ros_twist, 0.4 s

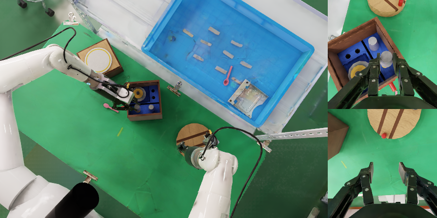R 403 -186 226, -3 20 -98, -25 -95 -19, 49. L 443 97 180, 12 -60 -79, -98 -20 0, 24. Camera 329 -141 1539, 13 10 -99, 60 -80 0

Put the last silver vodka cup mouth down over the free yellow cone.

right_twist: {linear: {x: -0.013, y: -0.025, z: -0.050}, angular: {x: 0.00, y: 0.00, z: 0.11}}
right_gripper: {position: 0.050}
left_twist: {linear: {x: -0.001, y: -0.001, z: -0.042}, angular: {x: 0.00, y: 0.00, z: 0.00}}
left_gripper: {position: 0.011}
